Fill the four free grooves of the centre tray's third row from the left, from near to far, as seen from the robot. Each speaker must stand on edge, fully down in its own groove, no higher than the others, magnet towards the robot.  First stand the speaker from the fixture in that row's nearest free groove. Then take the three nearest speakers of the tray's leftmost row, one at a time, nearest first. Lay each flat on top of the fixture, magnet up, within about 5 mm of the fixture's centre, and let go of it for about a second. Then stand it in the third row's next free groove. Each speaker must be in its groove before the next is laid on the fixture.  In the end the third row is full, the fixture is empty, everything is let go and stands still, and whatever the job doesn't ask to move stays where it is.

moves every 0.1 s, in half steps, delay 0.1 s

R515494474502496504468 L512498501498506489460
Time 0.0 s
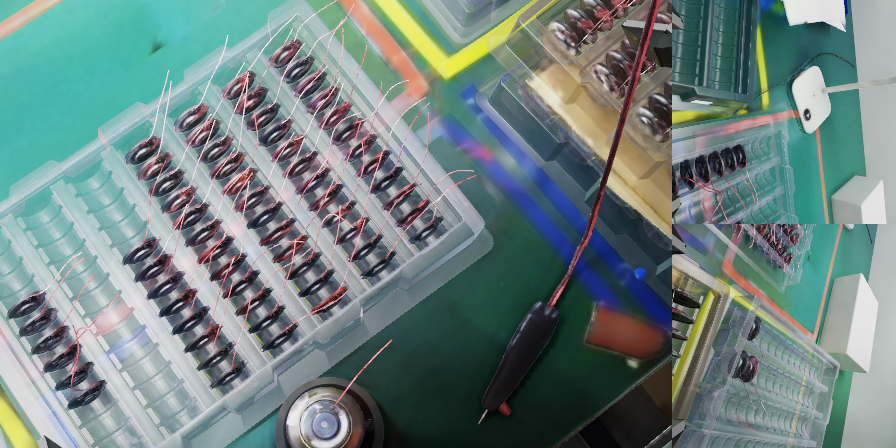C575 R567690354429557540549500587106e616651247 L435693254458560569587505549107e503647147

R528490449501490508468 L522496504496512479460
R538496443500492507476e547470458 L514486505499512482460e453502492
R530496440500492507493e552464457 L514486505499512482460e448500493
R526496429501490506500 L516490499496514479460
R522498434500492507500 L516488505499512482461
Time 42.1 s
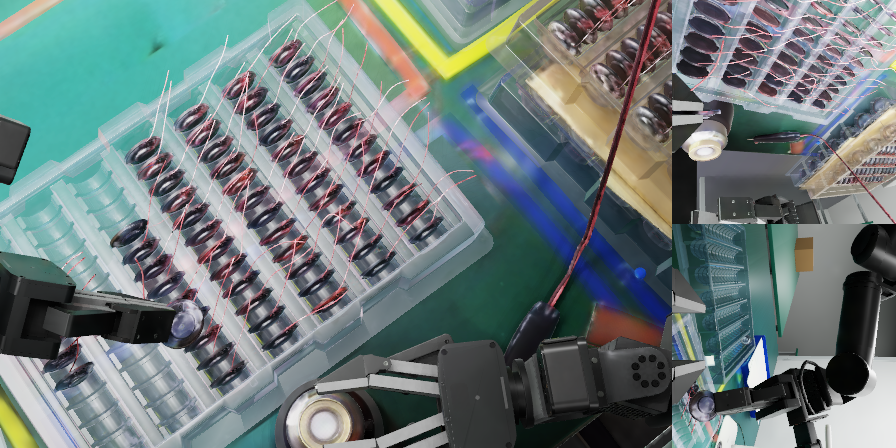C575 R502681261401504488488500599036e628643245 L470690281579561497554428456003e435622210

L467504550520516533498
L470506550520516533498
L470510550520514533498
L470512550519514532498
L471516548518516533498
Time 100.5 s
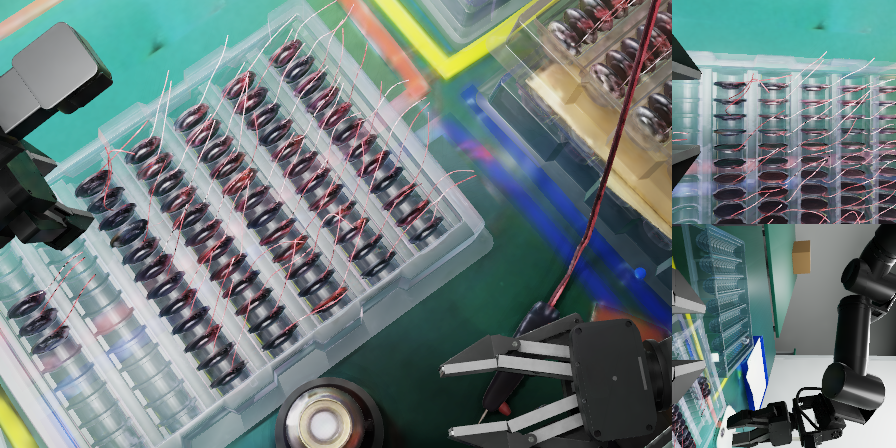C575 R524674264401503488488500599036e644629247 L448695306521596516560500420050e435617218

hold
hold
hold
hold
hold
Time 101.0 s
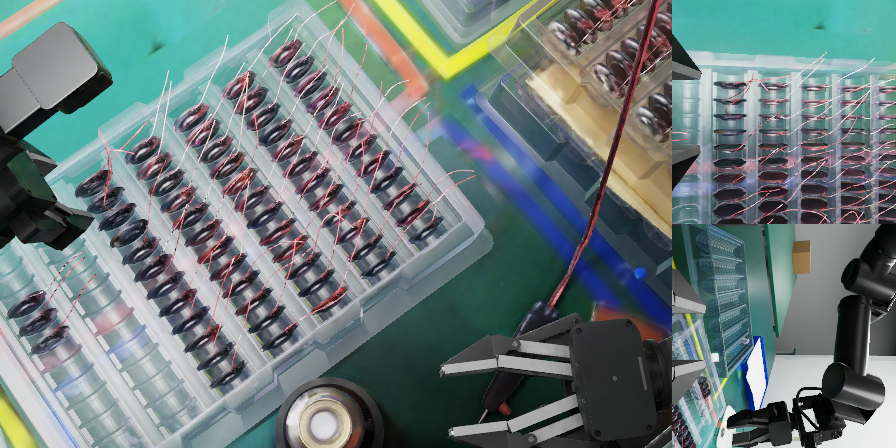C575 R524674264401503488488500599036e644629247 L448695306521596516560500420050e435617218

done
